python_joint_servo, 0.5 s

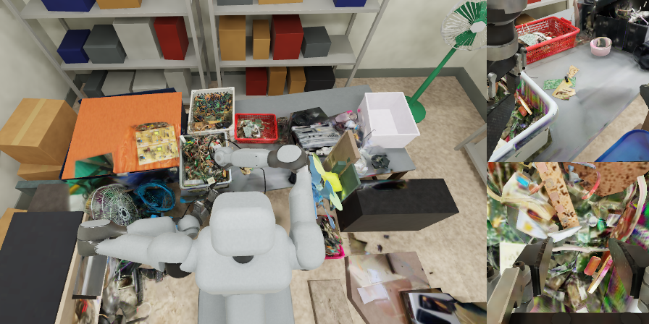R joints 31 88 -89 73 144 -31 39, 555 135 117, 26 16 -95, 50 -86 0, 51. L joints 7 -16 79 -136 -53 -12 -37, 392 84 232, 79 -51 -35, -54 -84 0, 99. Camera -154 -2 1408, 51 0 -86, -2 -100 -1
right.servo_j([0.550, 1.532, -1.556, 1.266, 2.516, -0.548, 0.673])
right.gripper.move(0.051)
left.servo_j([0.116, -0.274, 1.376, -2.366, -0.929, -0.215, -0.644])
left.gripper.move(0.099)

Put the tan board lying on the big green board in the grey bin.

right.servo_j([0.587, 1.526, -1.525, 1.310, 2.644, -0.458, 0.833])
right.gripper.move(0.052)
left.gripper.move(0.100)
